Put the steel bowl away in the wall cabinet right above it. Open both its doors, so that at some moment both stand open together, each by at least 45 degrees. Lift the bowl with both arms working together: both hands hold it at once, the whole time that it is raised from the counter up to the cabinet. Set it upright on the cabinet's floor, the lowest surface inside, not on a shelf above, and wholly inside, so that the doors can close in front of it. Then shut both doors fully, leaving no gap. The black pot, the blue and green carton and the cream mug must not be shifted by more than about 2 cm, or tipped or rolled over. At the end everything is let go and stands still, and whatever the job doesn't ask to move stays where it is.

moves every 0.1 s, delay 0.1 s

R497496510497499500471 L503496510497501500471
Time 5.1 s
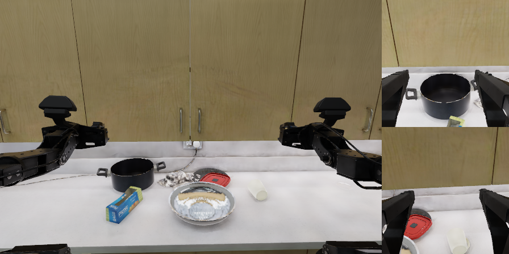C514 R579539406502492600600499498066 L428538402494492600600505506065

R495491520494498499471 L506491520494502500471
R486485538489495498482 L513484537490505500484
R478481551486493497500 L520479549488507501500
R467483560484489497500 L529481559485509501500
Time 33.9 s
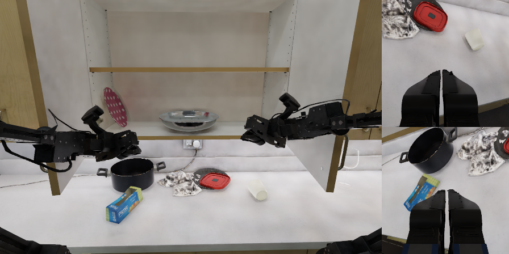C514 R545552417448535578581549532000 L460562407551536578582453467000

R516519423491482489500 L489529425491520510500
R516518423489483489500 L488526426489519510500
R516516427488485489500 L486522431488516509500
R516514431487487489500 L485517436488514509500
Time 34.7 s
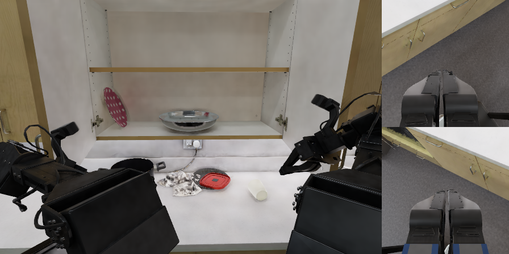C514 R557559368442567547578527556000 L450573361558566547577473442000

R559487489500502486500 L434471493502493511500
R565484496502503489500 L429464499504492509500
R566478501504503493500 L429458504506492505500
R566475504504502496500 L430454508507493503500
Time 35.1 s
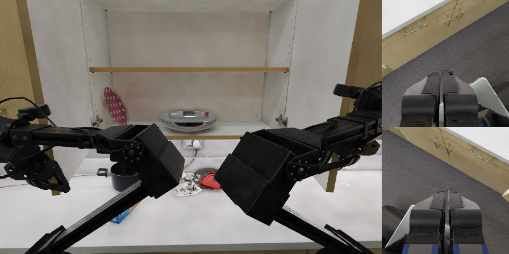C514 R577554363459577549582507557000 L429563358540576551584491447000

R563470510506501500500 L434449515509494500500
R561466516507500502500 L438446521510495499500
R550460529509498506500 L449443532511497495500
R540455540510496509500 L459441540513500492500
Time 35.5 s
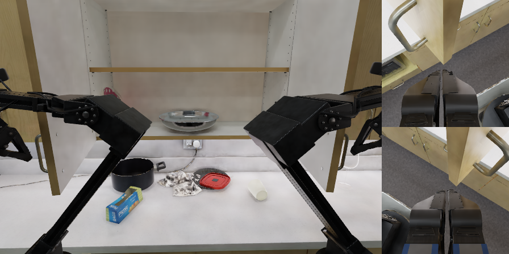C514 R596542367463576553581499558000 L409545362533573560588500452000

R521458549510492514500 L480450546513505487500
R507463553510489516500 L496459548512509484500
R499475544507490515500 L504474539509509485500
R497485533505492513500 L505484529507508487500
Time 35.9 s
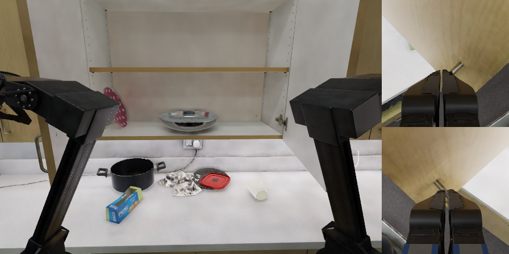C514 R601528382449565556575502566000 L405528376545560566584497446000

R501494520502497509500 L499493517504503490500
R504499511501499506500 L494498510502501493500
R506501507500501504500 L491500506501499496500
R506502506500501504500 L491501505501499496500
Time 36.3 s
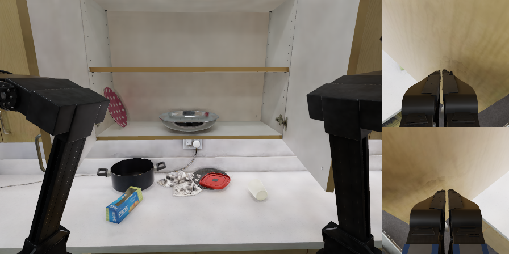C514 R600525387443561555571504570000 L408525380552555566581494441000

R505502505500501504500 L491501505501499496500
R505502505500501505500 L491501505501499496500
R504502504500500504500 L493500504501499497500
R503501503 L496500502
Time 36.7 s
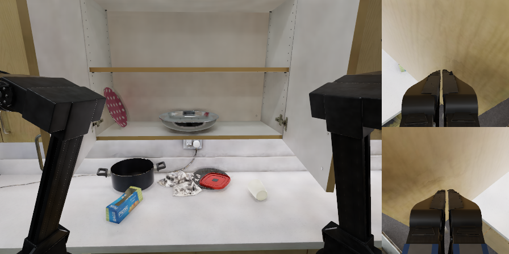C514 R600525388441559555572506570000 L406525381553553566581492441000

L498500501
hold
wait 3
R498499503500499501500 L502499503500501499500
R496497507501498502500 L505498506501502497500
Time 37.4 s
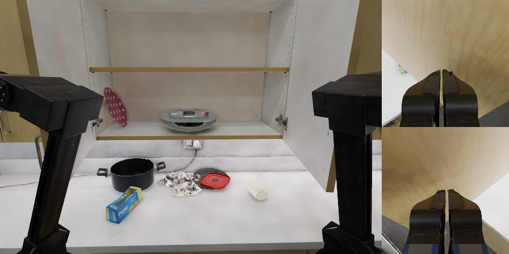C514 R601525389440558555571507570000 L405525382554552567581491442000

R494497509501497503500 L508497508501504496500
R493497509501496504500 L510496509501505496500
R493498507500496503500 L510497507501505496500
R493499505500495503500 L510498505501505496500
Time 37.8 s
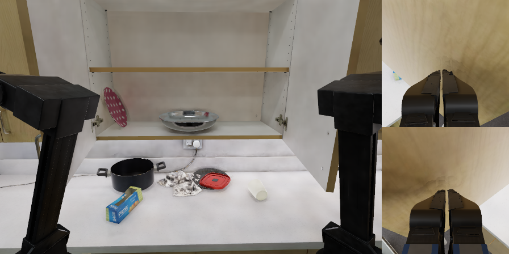C514 R599524392436555553569509572000 L407524384558548566579488439000

R487500504499495503500 L515500504500506496500
R481500503499495502500 L521500504499506496500
R473500505499495501500 L529501505499506496500
R466500506499495501500 L536501506499507496500
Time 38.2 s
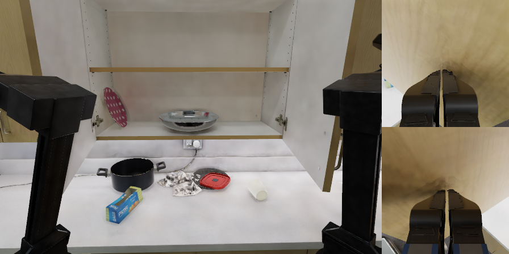C514 R595524393432554549564512576000 L411523386563546563575485436000

R457500509499495501500 L545501511499507497500
R451501513499496501500 L551501514499507497500
R444501518500497501500 L557501520500507497500
R442501522501497501500 L559502523500507496500
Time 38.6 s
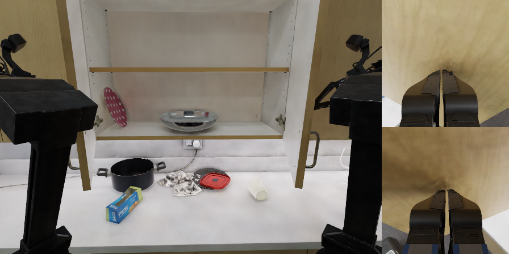C514 R580524398429554545561514578000 L425523391568544558570482431000

R442501526 L559502527501505496500
R445502529502500501500 L557502530502503496500
R448502533503501502500 L554502534502502497500
R451503536503502502500 L552502537502501497500
